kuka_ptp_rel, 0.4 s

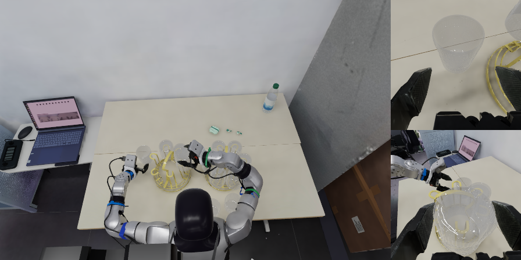R joints -79 -45 25 -12 88 62 1, 314 46 271, 36 86 -37, 92 -40 -2, 70. L joints -29 74 -20 11 -66 31 -19, 375 280 90, 78 -27 -57, -31 -95 2, 81. Camera -129 -6 1128, 55 -1 -83, -6 -100 -3

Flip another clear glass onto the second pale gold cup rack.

R: PTP_REL {A1 -0.37, A2 0.24, A3 -0.02, A4 0.33, A5 0.40, A6 0.56, A7 -0.57}
R: GRIP(55.3)
L: PTP_REL {A1 0.35, A2 -0.11, A3 0.55, A4 -0.48, A5 -0.05, A6 0.21, A7 0.43}
L: GRIP(81.8)
